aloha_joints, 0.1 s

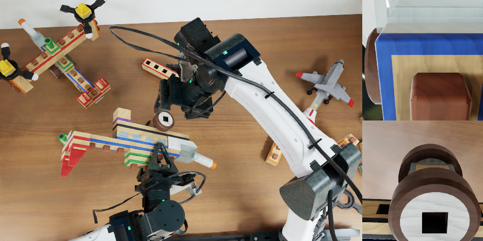R joints 32 110 114 -79 -29 37, 301 40 256, -9 53 -84, -3 -85 -53, 75. L joints -72 61 17 25 -71 104, 223 84 207, 99 1 -12, -11 53 -84, 32. Camera 30 27 893, 36 -1 -93, -5 -100 -1
[-1.257, 1.063, 0.290, 0.428, -1.245, 1.818, 0.33, 0.565, 1.927, 1.984, -1.375, -0.505, 0.647, 0.79]

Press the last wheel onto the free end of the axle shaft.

[-1.257, 1.063, 0.290, 0.428, -1.245, 1.818, 0.00, 0.535, 1.941, 2.063, -1.470, -0.537, 0.588, 0.79]
